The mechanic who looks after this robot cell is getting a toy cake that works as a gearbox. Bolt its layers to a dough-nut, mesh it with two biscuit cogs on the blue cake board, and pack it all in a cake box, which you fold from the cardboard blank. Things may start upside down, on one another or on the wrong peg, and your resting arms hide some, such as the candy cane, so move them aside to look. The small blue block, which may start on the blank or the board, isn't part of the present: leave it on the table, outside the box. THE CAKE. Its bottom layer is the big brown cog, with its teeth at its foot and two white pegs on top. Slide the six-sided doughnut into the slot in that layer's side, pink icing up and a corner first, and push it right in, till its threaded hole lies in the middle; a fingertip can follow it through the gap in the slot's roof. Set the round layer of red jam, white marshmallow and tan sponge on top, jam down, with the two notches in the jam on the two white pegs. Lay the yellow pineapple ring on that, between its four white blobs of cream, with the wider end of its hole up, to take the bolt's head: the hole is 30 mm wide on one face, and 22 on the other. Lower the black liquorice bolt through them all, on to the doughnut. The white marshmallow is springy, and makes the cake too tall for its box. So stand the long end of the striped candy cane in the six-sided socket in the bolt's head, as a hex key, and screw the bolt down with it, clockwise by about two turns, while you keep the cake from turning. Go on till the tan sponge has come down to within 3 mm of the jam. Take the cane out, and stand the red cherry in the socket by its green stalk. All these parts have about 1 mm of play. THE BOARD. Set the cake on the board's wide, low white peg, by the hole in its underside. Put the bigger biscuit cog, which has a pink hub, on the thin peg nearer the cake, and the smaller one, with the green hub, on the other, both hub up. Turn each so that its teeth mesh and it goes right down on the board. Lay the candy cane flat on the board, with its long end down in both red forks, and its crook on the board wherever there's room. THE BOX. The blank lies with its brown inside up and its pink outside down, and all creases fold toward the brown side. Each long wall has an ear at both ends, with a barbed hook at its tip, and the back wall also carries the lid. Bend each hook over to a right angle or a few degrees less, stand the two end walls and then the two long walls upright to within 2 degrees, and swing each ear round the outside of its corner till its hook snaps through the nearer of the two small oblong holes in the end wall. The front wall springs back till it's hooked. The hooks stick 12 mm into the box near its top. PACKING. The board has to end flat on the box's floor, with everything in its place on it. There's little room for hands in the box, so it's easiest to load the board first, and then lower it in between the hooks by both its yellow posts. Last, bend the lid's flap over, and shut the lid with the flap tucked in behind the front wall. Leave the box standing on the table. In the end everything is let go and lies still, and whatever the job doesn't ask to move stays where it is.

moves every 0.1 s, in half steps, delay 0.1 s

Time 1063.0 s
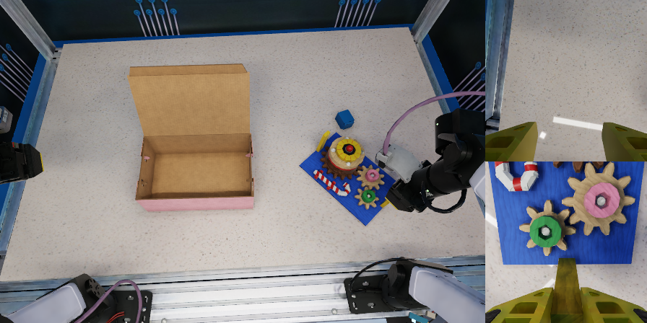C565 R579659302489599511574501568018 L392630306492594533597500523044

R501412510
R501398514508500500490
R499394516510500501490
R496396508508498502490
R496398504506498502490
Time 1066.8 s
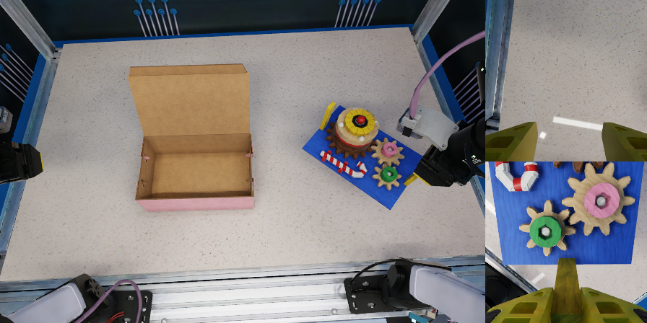C565 R577627305489599511562498578018 L392630306492594533597500523044

R448494535508432504490
R446492533508432504490
R444492533508432504490
R441494529508430506490
R439496525506430506490
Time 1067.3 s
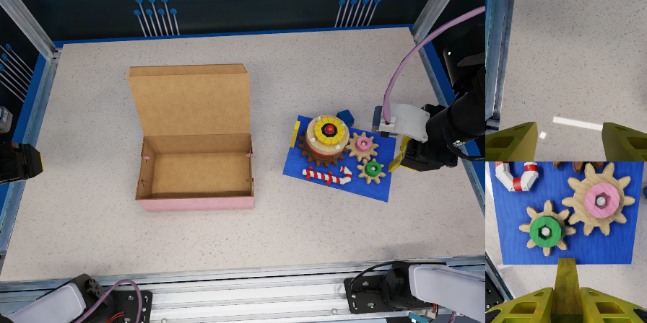C565 R569625311487599509525495597018 L392630306492594533597500523044

R425498522504446506490
R409496521500464506490
R395498513498480506490
R390502510496494506490
R392504505494504506490
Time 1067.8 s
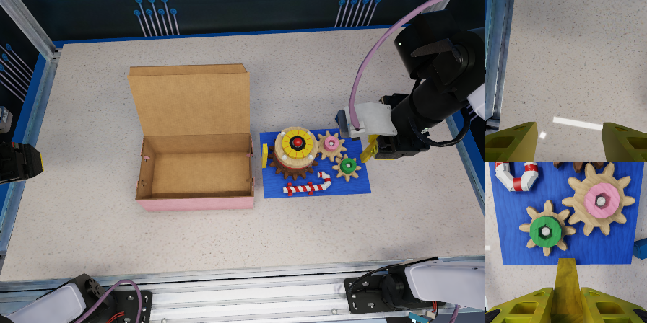C565 R554624314484599506494493600018 L392630306492594533597500523044

R392504505494508504490
R392504507496510504490
R392504507498512504490
R392504507498512502490
R392502509498512502490
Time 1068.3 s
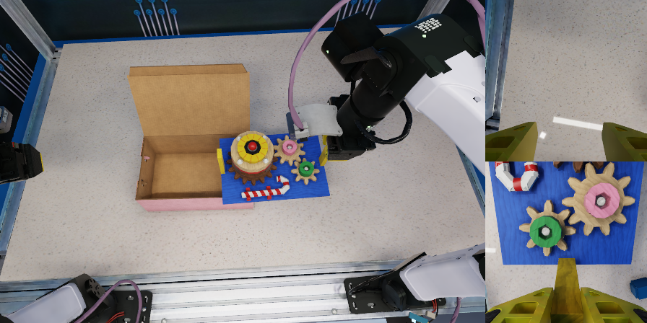C565 R534625313483599501492498600018 L392630306492594533597500523044

R392502511498512502490
R394504509498510500490
R396504505498510500490
R398504501498508498490
R412508500498508498490
